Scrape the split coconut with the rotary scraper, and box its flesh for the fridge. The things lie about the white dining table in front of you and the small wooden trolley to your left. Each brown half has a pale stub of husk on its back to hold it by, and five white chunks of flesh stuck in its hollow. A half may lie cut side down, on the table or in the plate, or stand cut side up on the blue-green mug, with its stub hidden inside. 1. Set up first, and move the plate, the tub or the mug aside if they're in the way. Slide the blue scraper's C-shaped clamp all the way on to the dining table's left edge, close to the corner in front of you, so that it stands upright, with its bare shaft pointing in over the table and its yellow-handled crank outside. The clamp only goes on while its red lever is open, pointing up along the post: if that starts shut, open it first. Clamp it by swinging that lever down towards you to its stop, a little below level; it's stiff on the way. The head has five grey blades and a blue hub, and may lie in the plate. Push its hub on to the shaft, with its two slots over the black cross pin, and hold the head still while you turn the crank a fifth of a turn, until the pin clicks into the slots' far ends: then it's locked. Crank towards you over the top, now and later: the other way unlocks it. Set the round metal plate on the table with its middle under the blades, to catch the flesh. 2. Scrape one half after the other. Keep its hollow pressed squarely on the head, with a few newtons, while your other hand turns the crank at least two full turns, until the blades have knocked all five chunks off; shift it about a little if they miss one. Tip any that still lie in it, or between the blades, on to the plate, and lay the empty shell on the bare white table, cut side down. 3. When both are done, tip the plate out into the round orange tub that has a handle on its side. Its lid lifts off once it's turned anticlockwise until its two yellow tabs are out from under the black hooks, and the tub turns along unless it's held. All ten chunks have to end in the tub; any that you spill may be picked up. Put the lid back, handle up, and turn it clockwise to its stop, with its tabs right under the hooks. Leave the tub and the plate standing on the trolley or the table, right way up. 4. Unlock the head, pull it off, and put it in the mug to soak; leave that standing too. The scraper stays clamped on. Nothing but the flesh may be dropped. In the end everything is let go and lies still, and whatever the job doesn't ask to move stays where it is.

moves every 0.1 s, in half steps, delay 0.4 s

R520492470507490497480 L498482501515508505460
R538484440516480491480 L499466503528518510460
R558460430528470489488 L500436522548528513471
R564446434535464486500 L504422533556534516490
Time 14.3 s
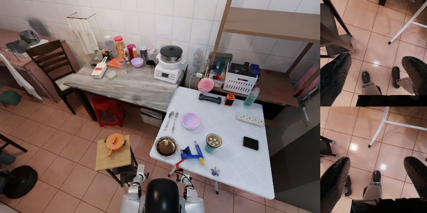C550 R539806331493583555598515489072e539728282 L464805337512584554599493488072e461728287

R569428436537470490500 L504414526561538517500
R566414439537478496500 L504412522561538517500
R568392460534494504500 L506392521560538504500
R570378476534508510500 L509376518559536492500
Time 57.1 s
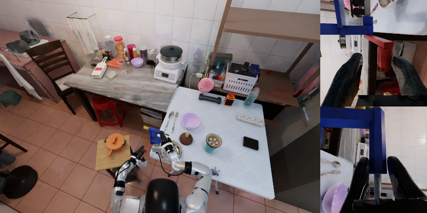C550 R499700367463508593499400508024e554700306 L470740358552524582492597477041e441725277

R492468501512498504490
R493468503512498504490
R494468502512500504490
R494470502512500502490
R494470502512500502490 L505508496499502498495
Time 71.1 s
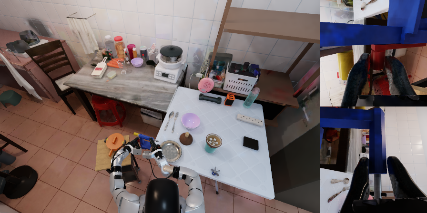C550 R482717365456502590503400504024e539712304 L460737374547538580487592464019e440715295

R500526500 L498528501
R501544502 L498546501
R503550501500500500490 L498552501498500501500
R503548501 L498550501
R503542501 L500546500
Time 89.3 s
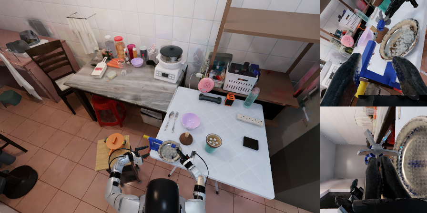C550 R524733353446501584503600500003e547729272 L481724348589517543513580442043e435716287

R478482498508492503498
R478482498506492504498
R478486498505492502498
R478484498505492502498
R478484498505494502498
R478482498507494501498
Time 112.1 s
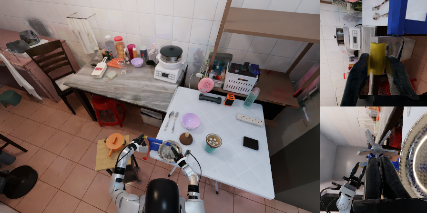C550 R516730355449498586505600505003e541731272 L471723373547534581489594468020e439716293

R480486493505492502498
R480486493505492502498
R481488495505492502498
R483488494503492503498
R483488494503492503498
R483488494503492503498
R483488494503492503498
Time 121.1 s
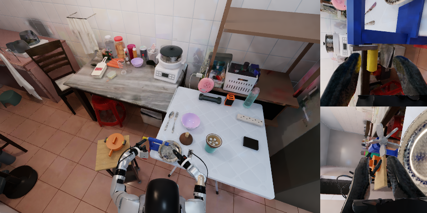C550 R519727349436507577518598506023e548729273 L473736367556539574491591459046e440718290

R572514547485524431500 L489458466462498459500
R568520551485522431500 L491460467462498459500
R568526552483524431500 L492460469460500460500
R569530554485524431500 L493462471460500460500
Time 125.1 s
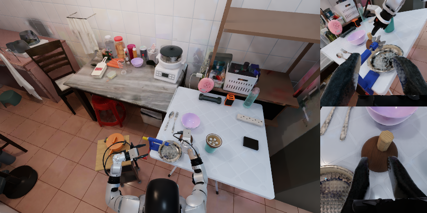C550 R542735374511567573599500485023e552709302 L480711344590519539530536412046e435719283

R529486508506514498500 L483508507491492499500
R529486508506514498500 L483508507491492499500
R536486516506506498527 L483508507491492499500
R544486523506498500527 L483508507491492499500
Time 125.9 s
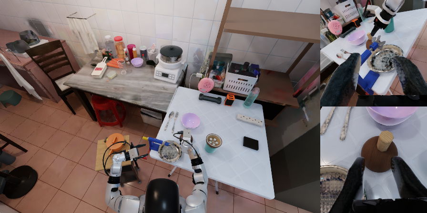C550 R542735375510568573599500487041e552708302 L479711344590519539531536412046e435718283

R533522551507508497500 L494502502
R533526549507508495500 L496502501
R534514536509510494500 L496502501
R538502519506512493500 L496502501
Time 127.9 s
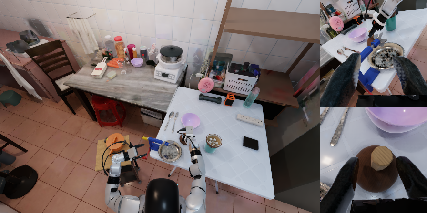C550 R547742384501569572600501498050e548699309 L478712344589520541533533412046e435718282

R526482511507510497500
R530480512509510494460
R532478515510510494460
R529478514510510494463
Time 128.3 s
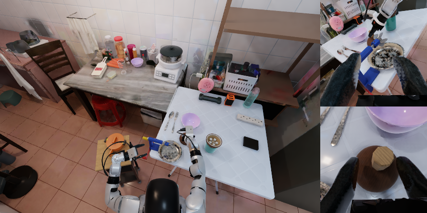C550 R547742385501569573600501498050e548699309 L478712344589520541533533412046e435718282

R529480514510510494476
R525480514509508496476
R525480514509508496476
R522454511509508496490
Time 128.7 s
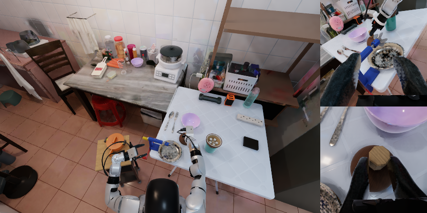C550 R547742385502569573600501497025e548699309 L478712344589520541533533412046e435718282

R519428510509506496490
R516406487519500514490
R516404464526494533490
R508404450536488546490
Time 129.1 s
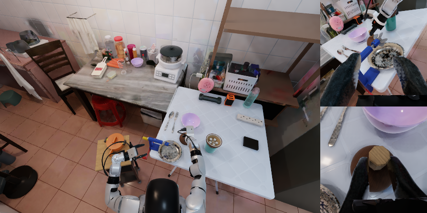C550 R548742385502569573600500496025e549699309 L478712344589520541533533412046e435718282

R502402452542486552490
R508410454545490553490
R513414458546494555490
R517422467543500558490
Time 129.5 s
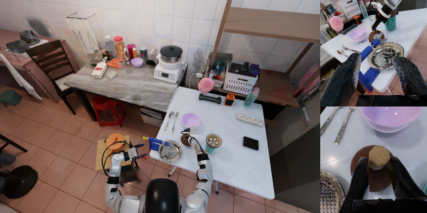C550 R550735378493566574599510501025e558702302 L478712344589520541533533412046e435718282

R521432472538504558490
R522448480534510559490
R521462483530512559490
R521476487526514561490
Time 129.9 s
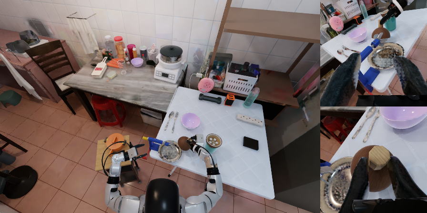C550 R546728365462545581588545517025e567711286 L478712344589520541533533412046e435718282

R524486490521516558490
R525500492517518558490
R525508492512520558490
R525514492511518556490
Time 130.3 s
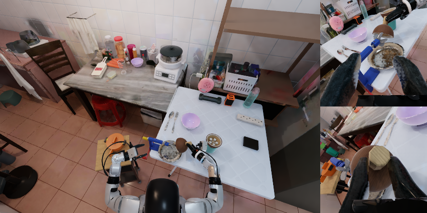C550 R543726359449522583568569523025e566717278 L478712344589520541533533412046e435718282

R523518493508518553490
R526520494507518545490
R525520492505516539490
R530512499502514521490
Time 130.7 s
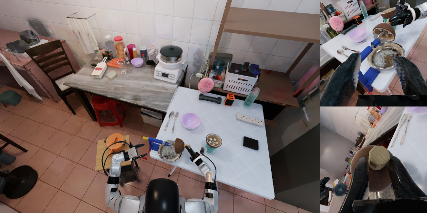C550 R540727355448497585538588527025e560723273 L478712344589520541533533412046e435718282

R529508503500514506490
R528504506499512498490
R528504506499512496490
R528504506499512496490
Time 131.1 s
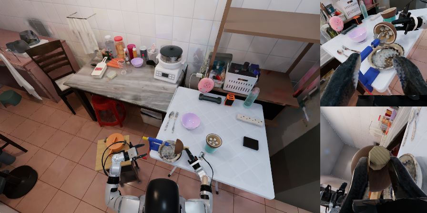C550 R539730353454479586511595529025e555726272 L478712344589520541533533412046e435718282

R528504506499512496490
R528504506499512496490
R528504506499512496490
R528504506499512496490
R523504504499510496490
R516504502499506498490
R509502501
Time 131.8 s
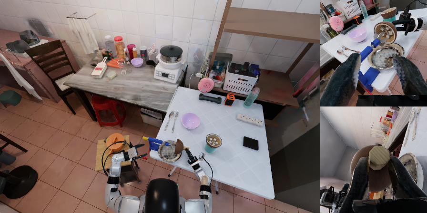C550 R540730353455479587511595529025e555726272 L478712344589520541533533412046e435718282

R506500500
R504496500
R504498500
R504498500
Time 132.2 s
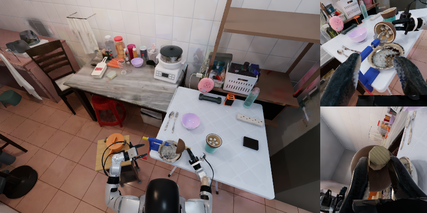C550 R542731354458480588512595528025e555726272 L478712344589520541533533412046e435718282

R504498500
R504498500
R504498500
R503498501
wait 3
R491498499 L494512513511498511500
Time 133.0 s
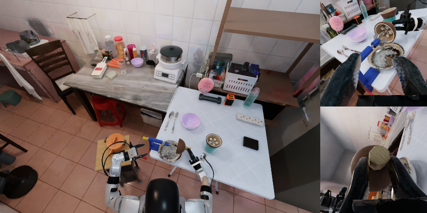C550 R542731354458480589513595528025e555726272 L478712344589520541533533412046e435718282

R482496498501502502490 L490524523520494524500
R473496496 L484536536533490539500
R466496496 L485540543539488545500
R465496499501500502490 L482542548543490548500
R461498500 L483544550543490548500
R462502502 L486546551543490548500
R463502504 L487546553542490546500
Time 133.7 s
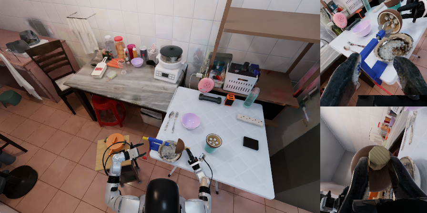C550 R540730353460479589512595528025e553727271 L475717349583528548531548418046e435718283

R465504505 L490544556542490546500
R466504507 L491542559541490548500
R468502506 L495546562541490548500
R470500506 L494548567541490548500
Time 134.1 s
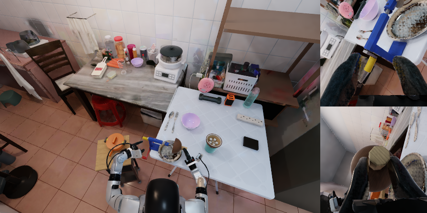C550 R535729354461478589511595529025e549729270 L471726359568536564517577438046e436718286

R472500505 L508544564529494534500
R474500504 L519538559518498523500
R474500504 L526528548506500510500
R471502503 L524526538
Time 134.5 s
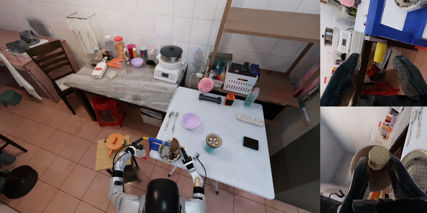C550 R531730355461478589512595528025e547729270 L469732368554536576500590457046e439718290

R470500501501494502490 L517514521
R472500500501494502490 L512508508
R472500500501492502490 L509498501
R472500500498492501490 L512492502
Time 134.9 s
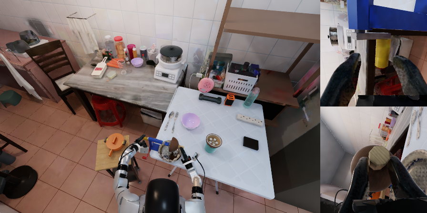C550 R531729356463478590513595528025e546730271 L472738379547535581488594467046e444716298

R472500500498492501490 L513492501
R472500500498492501490 L512492502
R471500498500492500490 L512492502
R471500498500492500490 L512492502
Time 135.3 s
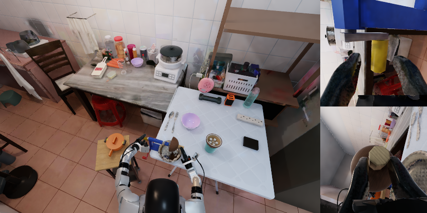C550 R531729356464477591512595529025e546730271 L472740380546536581488593466046e446715300

R471500498498492501490 L512492502
R471500498498492501490 L512492502
R474502500498492501490 L512492502
R473504498498490501490 L510492503
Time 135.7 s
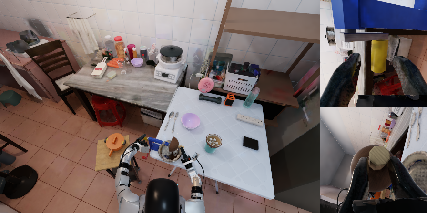C550 R531729356465477591512595529025e546730271 L472740380546536581488593466046e446715300

R473504498498490501490 L507494501
R473504498497490499490 L503494503
R473504498497492499490 L503494503
R473504498497492499490 L503496503
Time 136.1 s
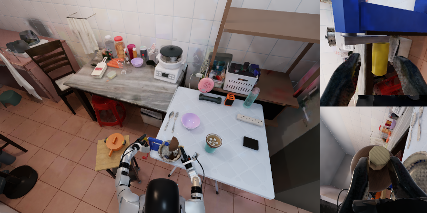C550 R531729356465477591512595529025e546730271 L472740380547536581488593466046e446715300

R473504498498492501490
R473504498498492501490
R473504498498492501490
R473504498498492501490
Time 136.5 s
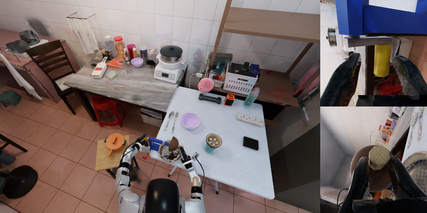C550 R531729356465477591512595529025e546730271 L473739380547535581488593467046e446715300

R473504498498492501490
R473504498498490501490
R473504498497490499490
R476506499497492499490
R478506498497492499490
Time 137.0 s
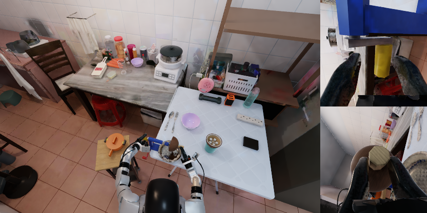C550 R531729356465476591512595529025e546730271 L473739380547535581488594467046e446714300

R473506498497492499490 L500504494502502499460
R471506498496492500490 L500510489502502499460
R469506497496492500490 L500508489502502499467
R467506498496490500490 L500496496502500499480
